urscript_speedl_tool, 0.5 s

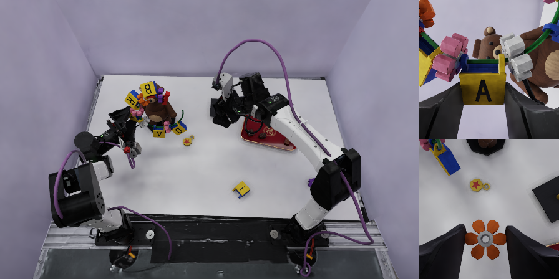R 33 717 530, -71 58 40, 52 6 85, 44. L -272 727 540, 74 -7 67, 19 97 -11, 43. Camera 949, 0 86 52, 100 0 0

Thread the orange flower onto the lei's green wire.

speedl(in_tool([0.112, -0.045, 0.092, 0.12, -0.03, -0.04]), a=5) # right
rq_move(158) # right
speedl(in_tool([0.000, 0.000, 0.000, 0.00, 0.00, 0.00]), a=5) # left
rq_move(255) # left
